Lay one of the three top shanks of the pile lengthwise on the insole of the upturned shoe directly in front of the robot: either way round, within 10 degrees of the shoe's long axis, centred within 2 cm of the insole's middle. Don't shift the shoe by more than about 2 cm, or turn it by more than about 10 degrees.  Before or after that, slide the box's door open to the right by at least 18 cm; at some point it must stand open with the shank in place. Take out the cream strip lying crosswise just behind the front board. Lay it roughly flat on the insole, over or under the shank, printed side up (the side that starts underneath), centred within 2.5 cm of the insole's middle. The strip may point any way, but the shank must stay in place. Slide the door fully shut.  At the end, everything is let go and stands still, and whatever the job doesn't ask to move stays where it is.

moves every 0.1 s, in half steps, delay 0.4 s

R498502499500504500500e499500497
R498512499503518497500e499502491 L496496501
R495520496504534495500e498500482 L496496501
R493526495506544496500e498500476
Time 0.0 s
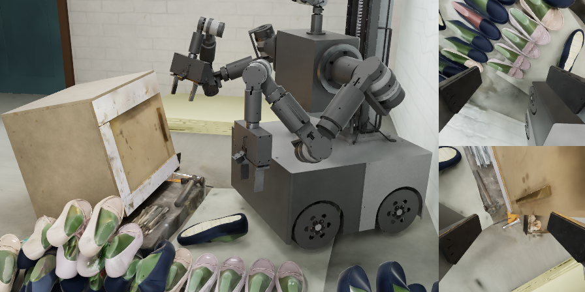C520 R463634767473596491418482555086e488616808 L524648578500600498464501593086e568620576

R491528497510550497500e498500471
R492526497509550499500e498500470
R494522498508546503500e499500472
R494518498508536503500e500500477
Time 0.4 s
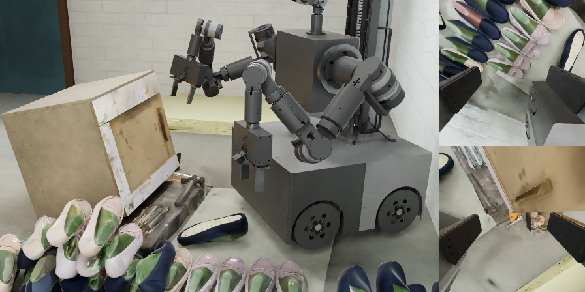C520 R462637765474597499434483573086e488616805 L524648578500600498464501593086e569620576

R498510499506520502500e501500485
R501504503504506501500e501502496
R503504503
R503504503
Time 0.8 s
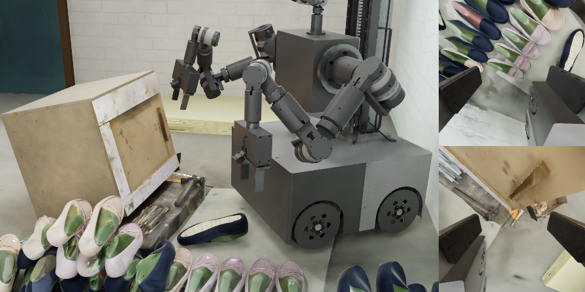C520 R459642764476596512463479590086e488616800 L524648578500600498464501593086e568620576

R501502504
R501502504
hold
R496510499496510501500e503506503
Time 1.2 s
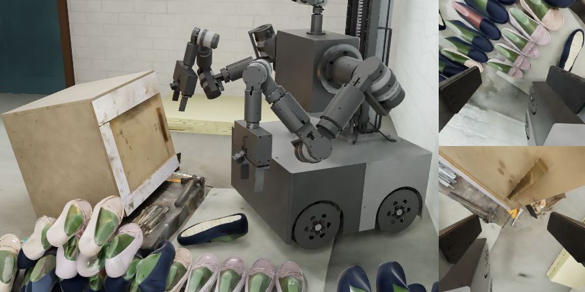C520 R459642764475596514466477591086e488617799 L524648578499600498464501593086e568620576

R482530496487532506500e510520512
R466554494480552510500e518532521
R456568499476564513500e522538527
R453568506477566515500e526540528
R457558512483556513500e523532523
R473536511488534509500e515520516
R490514505497512503500e507508509
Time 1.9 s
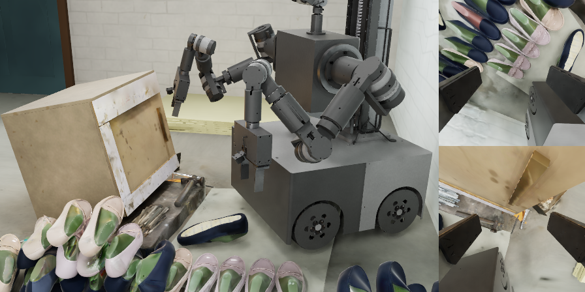C520 R453651763473596510503490599086e491621802 L524648578499600498464501593086e568620576

R499504502
hold
hold
hold
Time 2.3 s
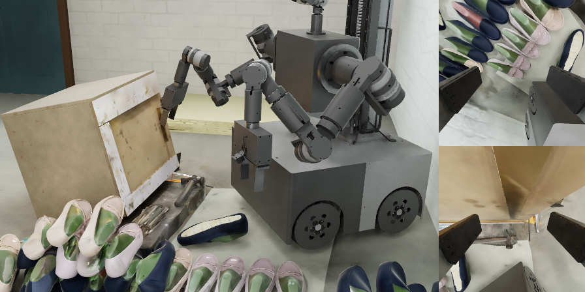C520 R447660765469595510531500595086e494626805 L524648578499600498464501593086e568620576

R497500501500500500477
R495502502500500500477
R496502501500500500494
R497502501
R497502503
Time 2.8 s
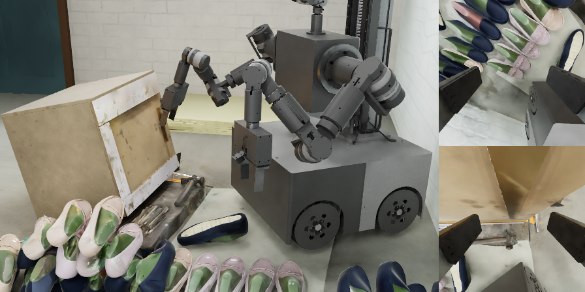C520 R447660765469595510531500595070e494626806 L524648578499600498464501593086e568620576

R495502502
R495502502
R495502502e506510496
R496502501497500501486e506510496
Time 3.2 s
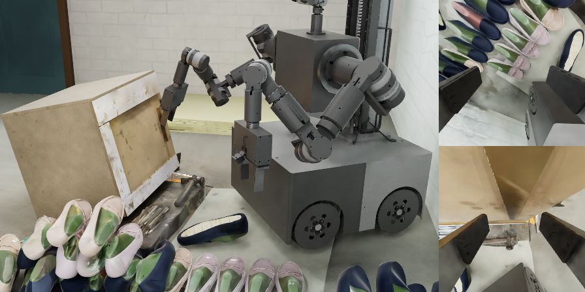C520 R446661765469595510531500595065e494626806 L524648578499600498464501593086e568620576

R496502499497500501486
R497502503500500500495
R497502503
R495502502
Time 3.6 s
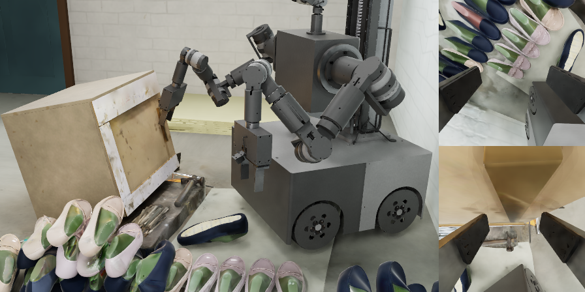C520 R445661765469595509531501595055e495627806 L524648578499600498464501593086e568620576

R495502502
R496500501
R496500501
R495502502
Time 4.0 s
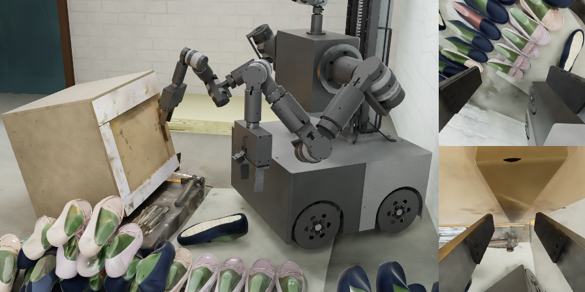C520 R444661766469595509531501595051e495627806 L524648578499600498464501593086e568620576

R495502502e505508493
R497502503e505508491
R500500500
hold
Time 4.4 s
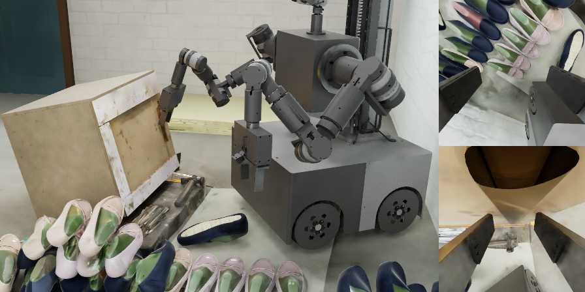C520 R443662766469595509531501595051e495627806 L524648578499600498464501593086e568620576

R500500500
R502500501
hold
hold
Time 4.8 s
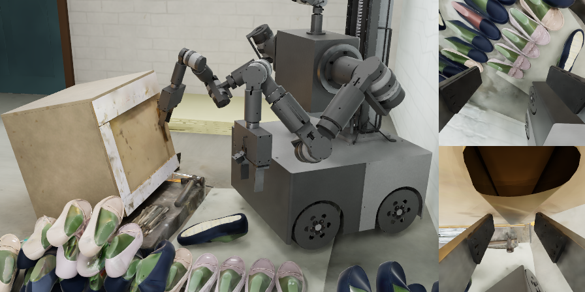C520 R443662766469595509531501595051e496628805 L524648578499600498464501593086e568620576

R504500512500500500481
R509500522500500500481
R509500527500500500494
R509500527
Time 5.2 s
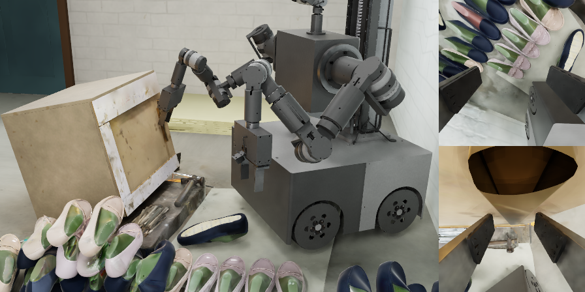C520 R443662766469595509531501595051e496628806 L524648578499600498464501593086e568620576

R509500527
R509500527
R509500527
R509500522
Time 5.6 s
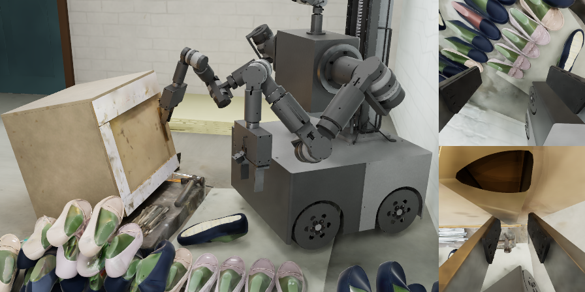C520 R445661771468594509531502595033e497629809 L524648578499600498464501593086e568620576

R509500522
R509500527
R509500529
R508500526
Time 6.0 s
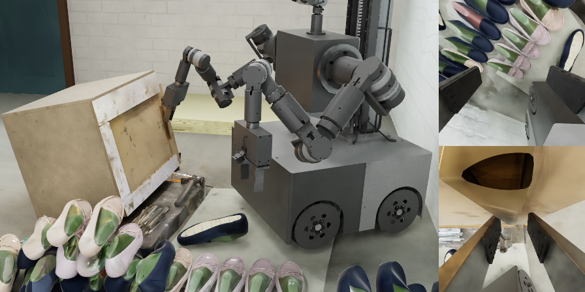C520 R447661776468594509531502595033e499631814 L524648578499600498464501593086e568620576

R509502527
R509502529
R509500529
R509500527
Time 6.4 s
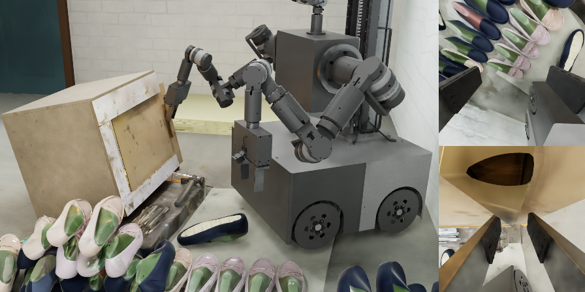C520 R449661782468594509531502595032e501631818 L524648578499600498464501593086e568620576

R508500526
R508500526
R509500527
R509500529
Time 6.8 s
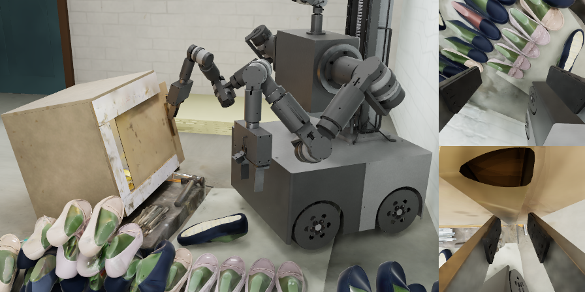C520 R450661788468594509531502595032e504632823 L524648578499600498464501593086e568620576

R509502529
R509502527
R509500527
R508500526
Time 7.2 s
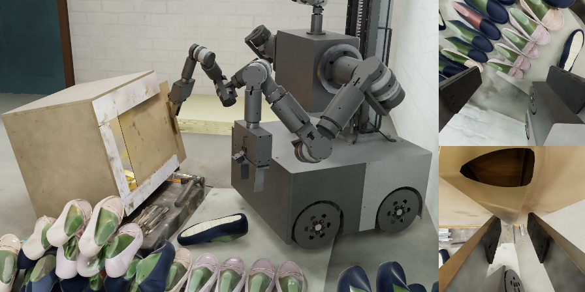C520 R452661793468594509531502595032e506632827 L524648578499600498464501593086e568620576

R508500526
R509500527
R509502527
R509500527
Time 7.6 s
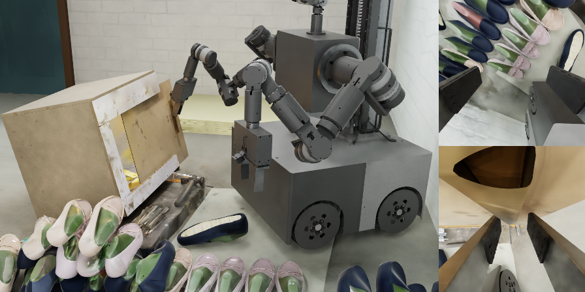C520 R454661799468594509531502595032e509633832 L524648578499600498464501593086e568620576

R509500529e514504509
R509500527e514506509
R509500527
R508500526
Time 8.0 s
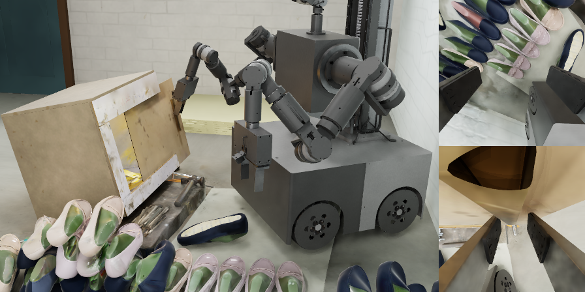C520 R456661805468594509531502595032e513633836 L524648578499600498464501593086e568620576

R508502526
R509502527
R509500529
R509500529
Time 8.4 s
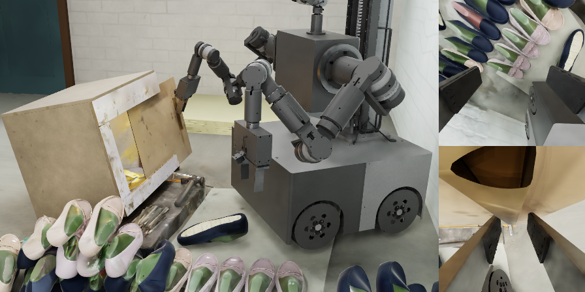C520 R458661810468594508531502595032e517633840 L524648578499600498464501593086e568620576

R509500527
R509500527e514504507
R509500527e515504505
R509500527
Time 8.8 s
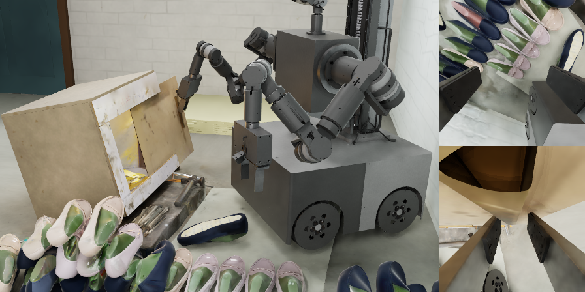C520 R460662816468594508531502595032e521633844 L524648578499600498464501593086e568620576

R509500527
R509502527
R508502526
R509500527
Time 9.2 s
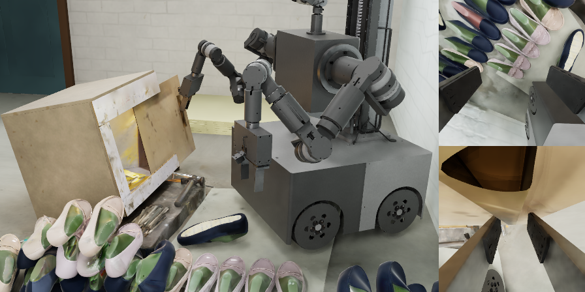C520 R461662822468594508531502595032e525633846 L524648578499600498464501593086e568620576

R509500527
R509500527
R509500527
R508500524e513502505
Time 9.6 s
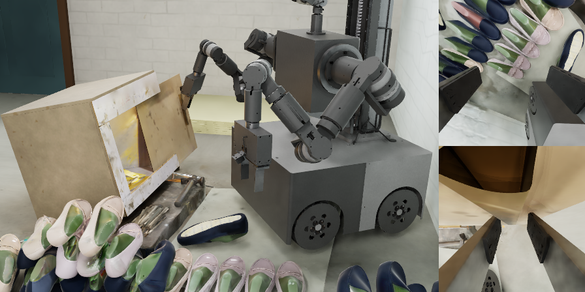C520 R463662827468594508531502595032e529633850 L524648578499600498464501593086e568620576

R505500515e503504499
R503500514
R506500519
R506500519
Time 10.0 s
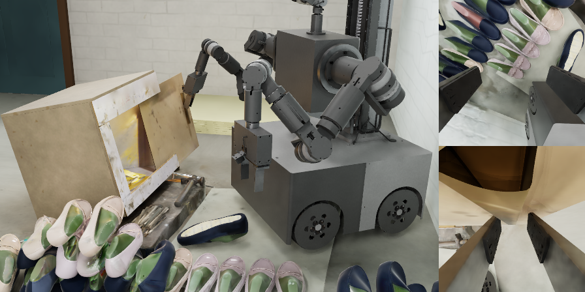C520 R465662833468594509531502595032e533632852 L524648578499600498464501593086e568620576

R505500517
R505502515
R505502515
R504500512
